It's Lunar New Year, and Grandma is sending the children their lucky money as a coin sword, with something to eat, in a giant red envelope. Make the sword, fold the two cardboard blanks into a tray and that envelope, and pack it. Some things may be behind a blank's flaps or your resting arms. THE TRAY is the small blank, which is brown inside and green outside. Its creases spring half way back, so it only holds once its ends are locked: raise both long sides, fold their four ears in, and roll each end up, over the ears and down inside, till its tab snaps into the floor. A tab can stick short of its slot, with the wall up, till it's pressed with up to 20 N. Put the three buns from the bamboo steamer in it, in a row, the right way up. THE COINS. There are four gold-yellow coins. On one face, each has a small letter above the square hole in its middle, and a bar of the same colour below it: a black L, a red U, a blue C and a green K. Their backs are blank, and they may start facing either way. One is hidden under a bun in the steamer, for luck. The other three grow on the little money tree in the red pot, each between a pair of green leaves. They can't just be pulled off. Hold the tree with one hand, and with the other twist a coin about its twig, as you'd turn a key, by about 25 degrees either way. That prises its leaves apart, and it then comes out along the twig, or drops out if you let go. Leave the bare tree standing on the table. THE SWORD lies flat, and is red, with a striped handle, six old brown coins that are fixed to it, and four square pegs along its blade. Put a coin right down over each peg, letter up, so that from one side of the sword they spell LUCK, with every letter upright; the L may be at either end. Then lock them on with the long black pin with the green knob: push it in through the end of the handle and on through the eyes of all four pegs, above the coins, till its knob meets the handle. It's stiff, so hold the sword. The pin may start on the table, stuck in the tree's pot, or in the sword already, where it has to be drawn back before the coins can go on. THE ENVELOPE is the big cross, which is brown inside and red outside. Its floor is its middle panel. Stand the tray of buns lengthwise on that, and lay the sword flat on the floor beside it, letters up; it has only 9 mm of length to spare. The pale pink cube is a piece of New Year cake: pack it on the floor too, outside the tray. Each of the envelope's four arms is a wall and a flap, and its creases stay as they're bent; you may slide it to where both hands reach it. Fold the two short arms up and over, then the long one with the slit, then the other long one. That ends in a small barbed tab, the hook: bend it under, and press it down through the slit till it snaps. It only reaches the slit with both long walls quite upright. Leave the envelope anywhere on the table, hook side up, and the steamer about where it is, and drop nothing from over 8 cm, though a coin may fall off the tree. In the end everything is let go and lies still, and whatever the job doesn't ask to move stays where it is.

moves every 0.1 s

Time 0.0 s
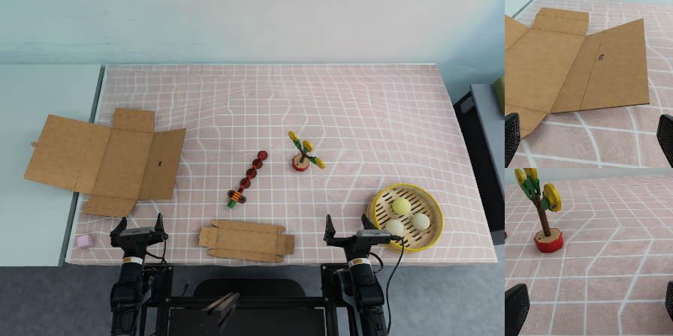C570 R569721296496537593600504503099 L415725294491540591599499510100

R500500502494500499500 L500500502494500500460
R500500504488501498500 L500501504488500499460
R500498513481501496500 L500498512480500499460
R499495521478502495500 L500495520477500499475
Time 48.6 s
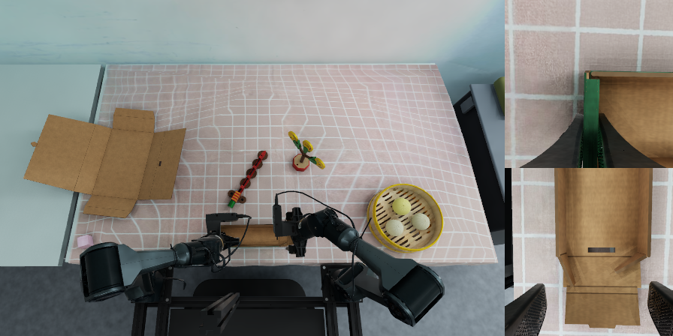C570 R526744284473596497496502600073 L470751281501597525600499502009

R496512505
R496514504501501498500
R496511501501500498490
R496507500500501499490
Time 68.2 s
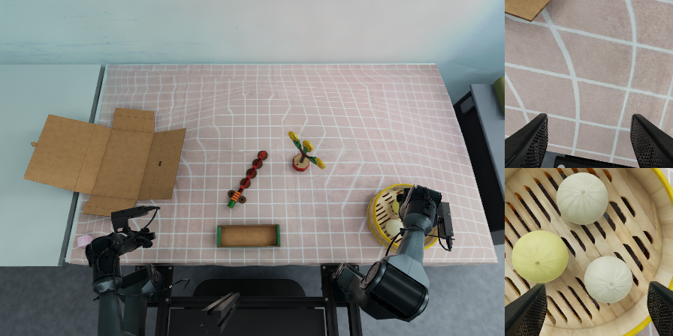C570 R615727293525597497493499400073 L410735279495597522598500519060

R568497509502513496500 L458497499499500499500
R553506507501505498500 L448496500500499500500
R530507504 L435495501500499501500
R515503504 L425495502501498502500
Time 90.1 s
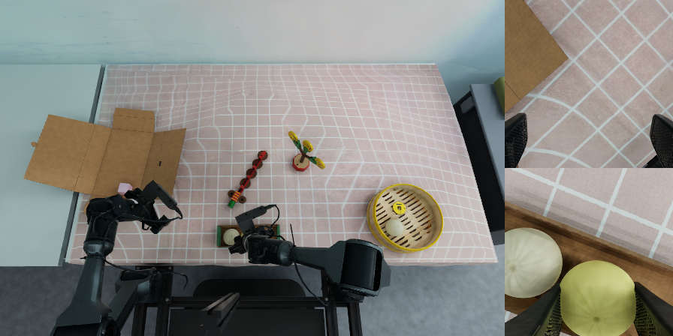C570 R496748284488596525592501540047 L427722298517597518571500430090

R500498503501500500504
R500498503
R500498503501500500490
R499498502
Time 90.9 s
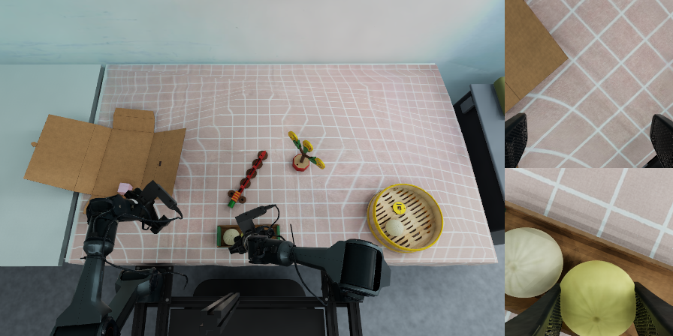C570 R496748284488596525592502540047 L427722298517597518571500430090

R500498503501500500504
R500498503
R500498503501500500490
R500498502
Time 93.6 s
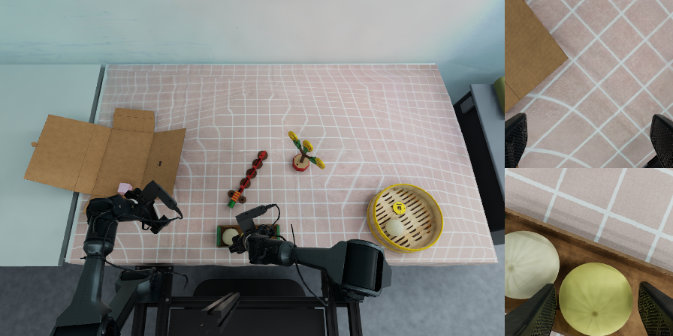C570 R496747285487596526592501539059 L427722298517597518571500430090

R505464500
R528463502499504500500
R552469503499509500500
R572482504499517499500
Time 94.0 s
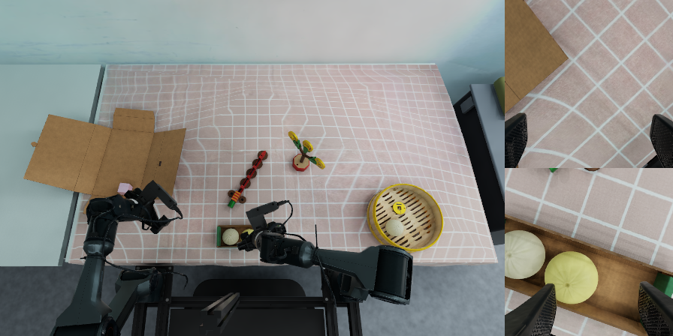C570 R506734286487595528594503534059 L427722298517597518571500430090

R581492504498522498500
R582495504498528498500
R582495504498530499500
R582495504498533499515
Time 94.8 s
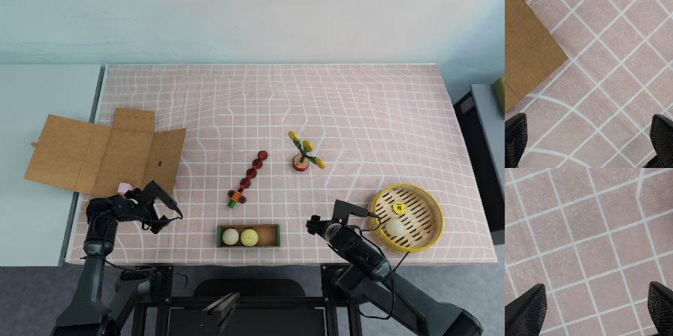C570 R559729289508595529594503467073 L427722298517597518571500430090

R554497499498520499500
R548497499498517500500
R545498499498516500500
R544497500499514500500
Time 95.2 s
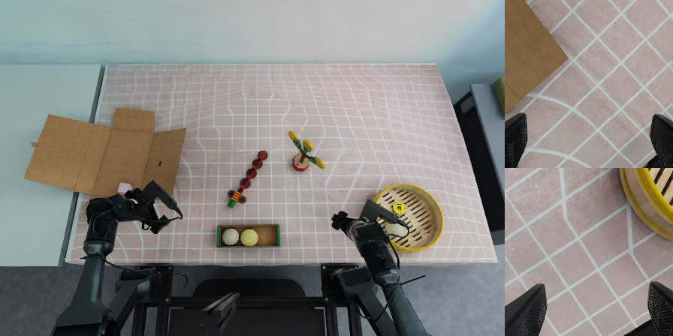C570 R577728288516596524584500445073 L427722298517597518571500430090

R543495503501514501500
R547493507502513501500
R551491509502513500500
R561491510502511500500
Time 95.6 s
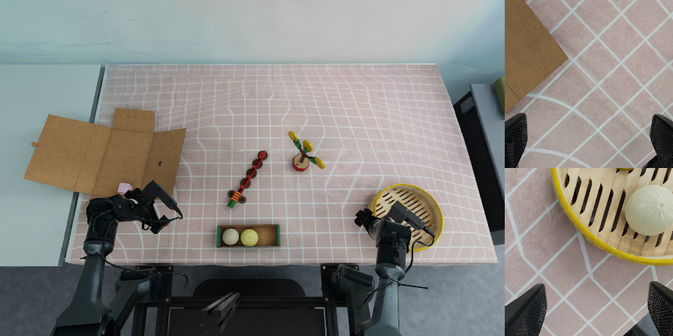C570 R591727287519596521573500432073 L427722298517597518571500430090

R569491511502509500500
R560500510502504500500
R548508510
R528508507
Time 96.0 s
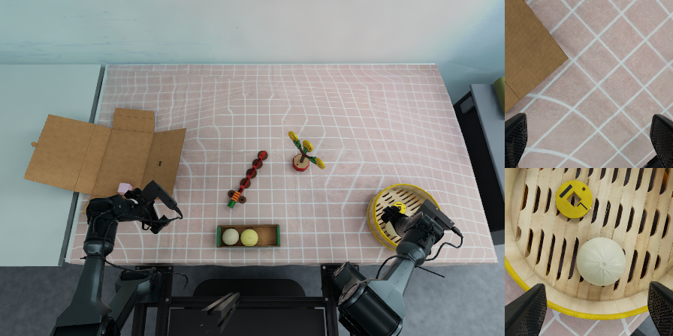C570 R611728289520596518567500426073 L427722298517597518571500430090

R515503507
R507499506
R505498505
R505498505
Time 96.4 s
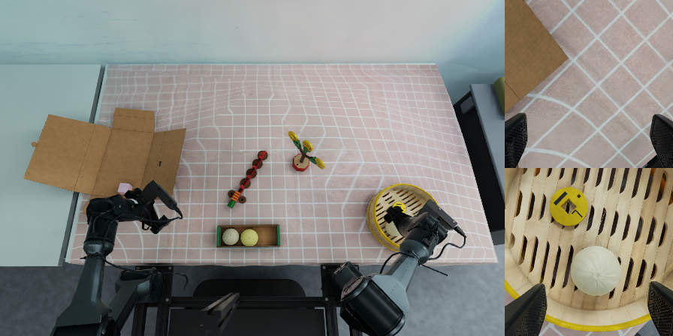C570 R613729289520596519568500427073 L427722298517597518571500430090

R504498505
R504498505
R504498505
R504498505
R504498505
R504498505
R503498505
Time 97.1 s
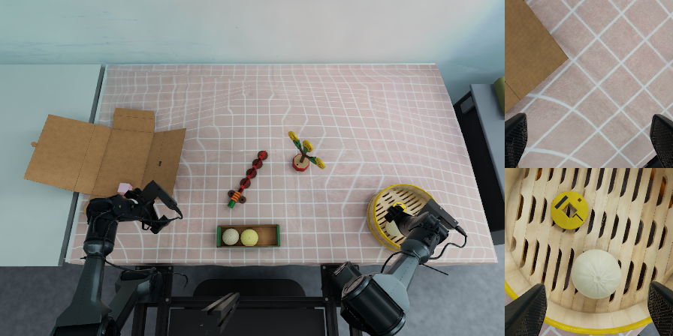C570 R613728290520596520568501426073 L427722298517597518571500430090

R502499503
hold
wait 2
R501505501
R501510500
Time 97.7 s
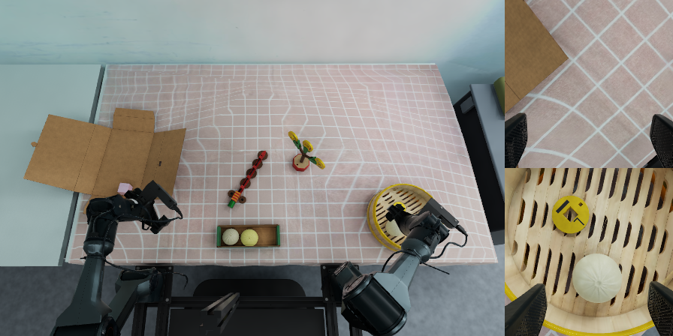C570 R614729291520596521568501427073 L427722298517597518571500430090

R501517500
R499525498
R498525497
R497522497
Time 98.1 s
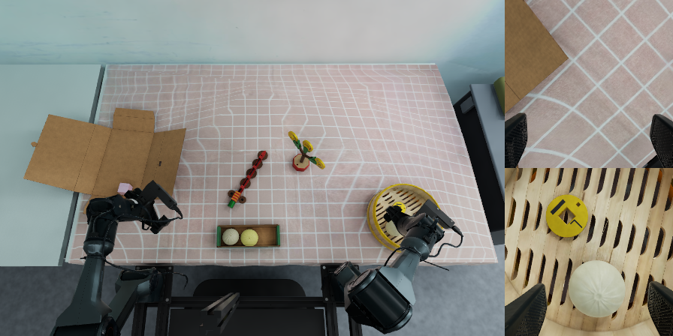C570 R615735291521596521568501427073 L427722298517597518571500430090

R497520497
R497520497
R497521498
R497521498
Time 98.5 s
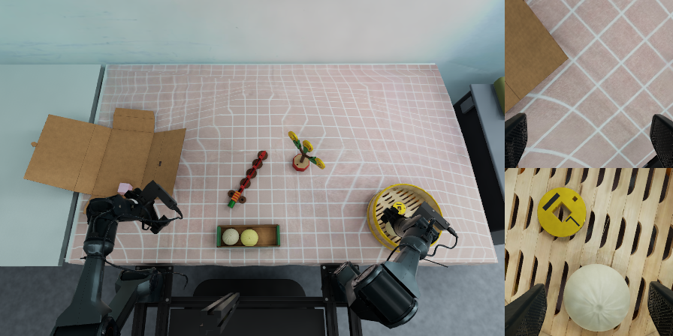C570 R615739291521596521568501426073 L427722298517597518571500430090

R496515498
R496509497
R496505497
R495505497
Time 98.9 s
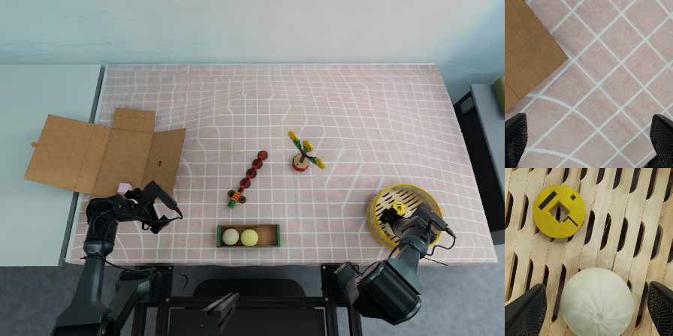C570 R615742291521595521568501426073 L427722298517597518571500430090

R495505497499500501466
R495505497499501501466
R495504497499501501481
R495504496499500501493
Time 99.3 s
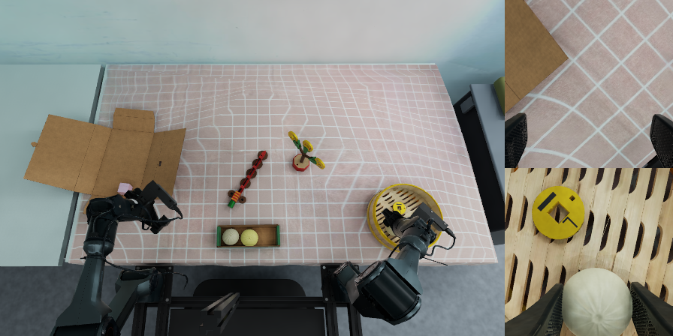C570 R616742291522595521567502426046 L427722298517597518571500430090

R495504496498500501494
R495504496498500501494
R495504496498500501504
R495504496
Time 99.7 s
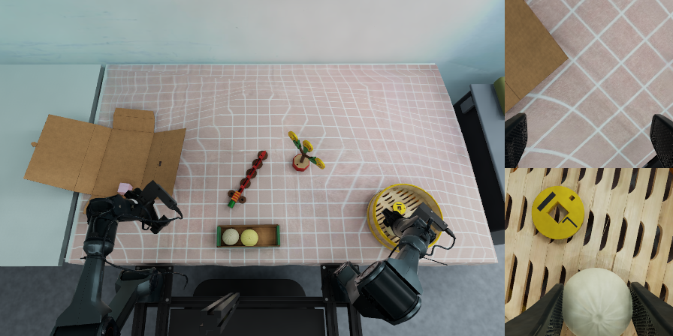C570 R616742291522595521567501426046 L427722298517597518571500430090

R495504496
R495504496
R495489496
R495473496
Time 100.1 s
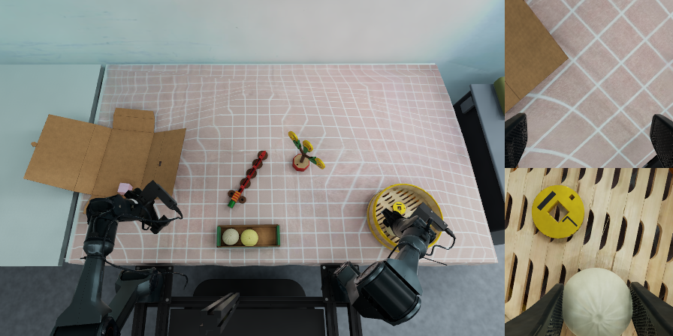C570 R615741291521596520567501426046 L427722298517597518571500430090

R493450498499496501500
R492434500500492500500
R469448509500486500500
R446469515500483500500
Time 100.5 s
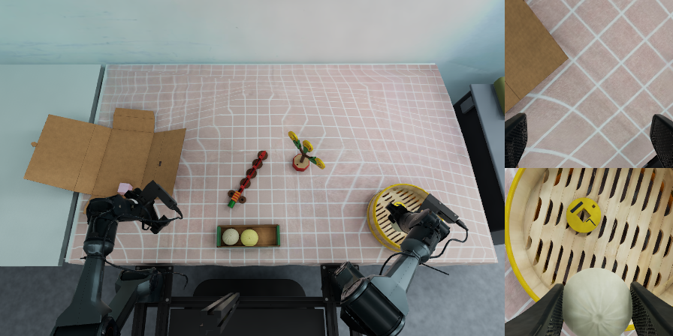C570 R609724293518596522575501433046 L427722298517597518571500430090

R432488519500481501500
R433495517500481500500
R435499515499479500500
R436500515499478500500
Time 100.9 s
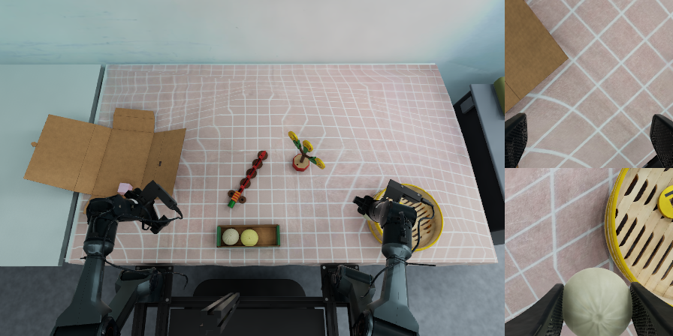C570 R586722301512596526589502455046 L427722298517597518571500430090

R435500516499477500500
R433499518500475500500
R430499518500474500500
R429499518501473499500
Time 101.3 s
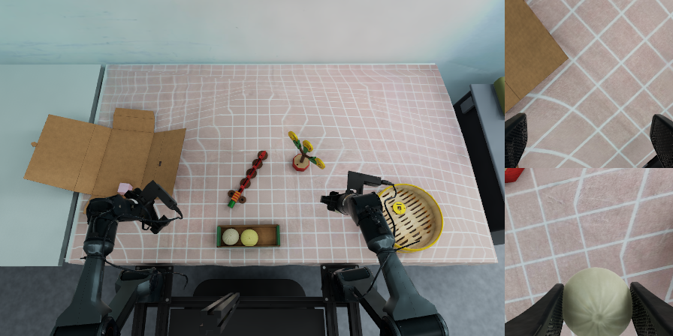C570 R563723307503596527599502484046 L427722298517597518571500430090

R429502505502473499500
R429506493502474500500
R433510477501475500500
R437513467501476500500
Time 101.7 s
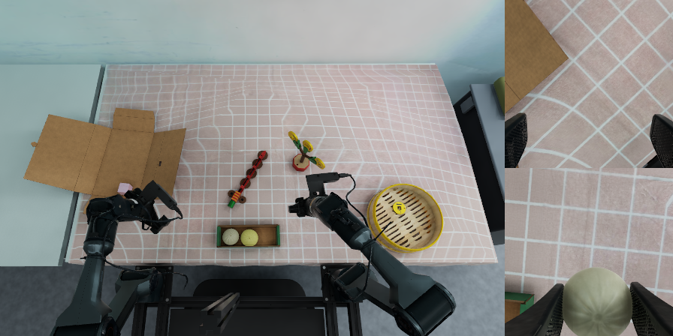C570 R541725306495596528599501513046 L427722298517597518571500430090

R440516461501479500500
R442518458500481500500
R444522459500487500500
R445525459501491500500
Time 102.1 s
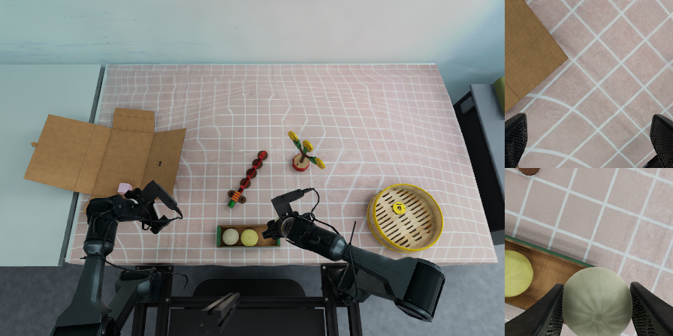C570 R518732291489596525593501538046 L427722298517597518571500430090

R462532472501496500500
R478536485
R491531495
R498524498
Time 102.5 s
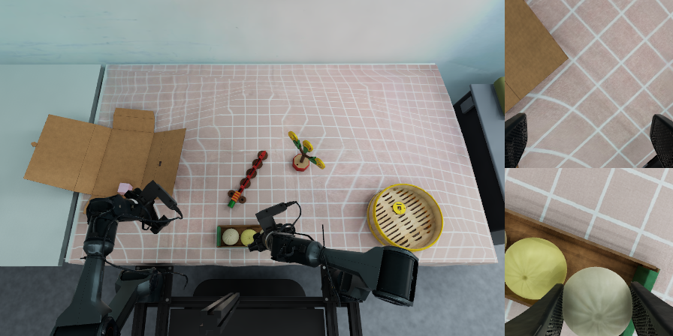C570 R510742285488596525592501539046 L427722298517597518571500430090

R500517500
R501515500
R502511500
R503506500
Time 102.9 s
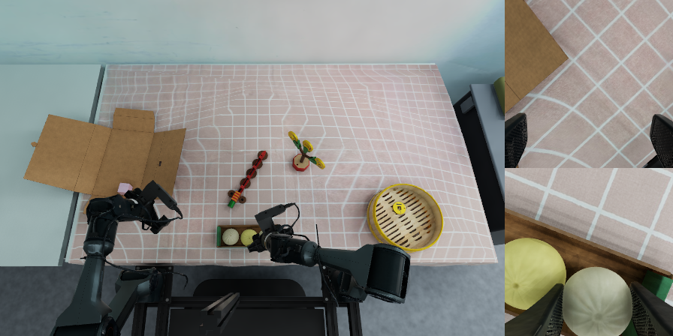C570 R509747285487596526592502539046 L427722298517597518571500430090

R503503500
R503502500
R503502499
R503502499
R503502500
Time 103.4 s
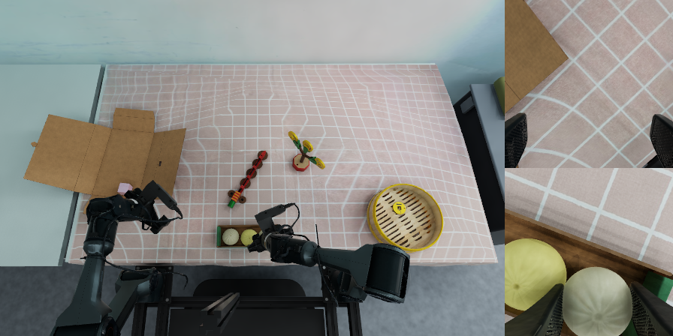C570 R509747285487596526592502539046 L427722298517597518571500430090

R504502500
R503501500
R503501499
R503501499
R503501500
R504501500
R504501500
R503501499
R503501499
R503501499
R504501500
R504501500
R503501500
R503501499
R503501499
R503501500
R503501500
R504501500
R504501499500500499514
R503501499500500499509
R503501499
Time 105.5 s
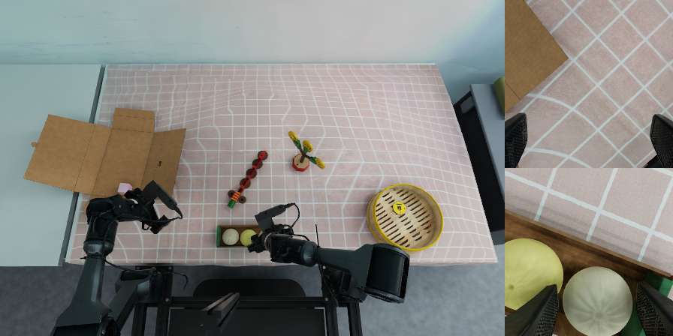C570 R509747285487596526592502539055 L427722298517597518571500430090

R503501499
R503501500
R503501500
R503501499500500499505
R503501499500500499505
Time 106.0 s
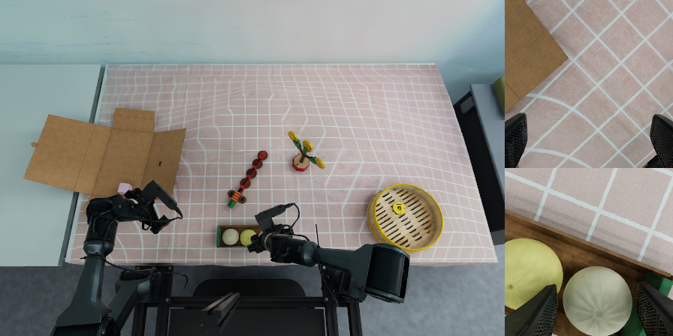C570 R509747285487596526592502539057 L427722298517597518571500430090

R503501499
R503501500
R503501500
R503501500
R503497499 L511502497
R503493499 L522503495
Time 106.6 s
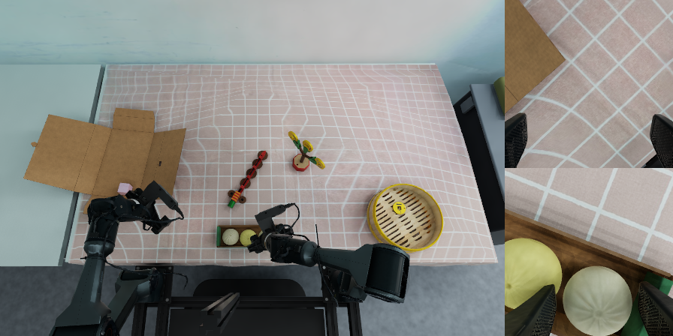C570 R510747285487596526592502539059 L429722297517597518571500429090

R504477501 L540506491500504499500
R504461503 L551509489500509499500
R513450522504500502500 L560511487501516498500
R523446540507501503500 L565511487501522498500
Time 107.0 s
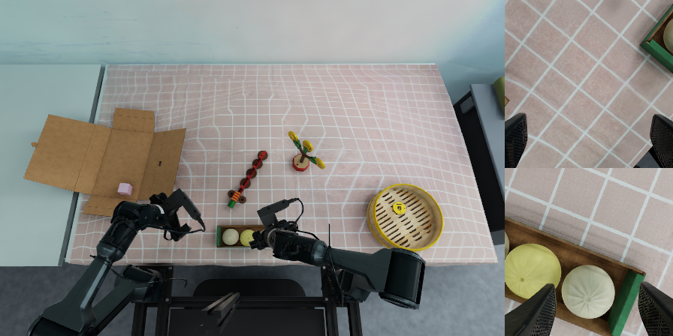C570 R512736289487595528592502539059 L446723293521596515559500419090

R532449554509502503500 L569512486501527498500
R536452559511502504500 L572513486501530498500
R537453561512501504468 L574511487502530497500
R535453561514501505468 L576510487502530497500
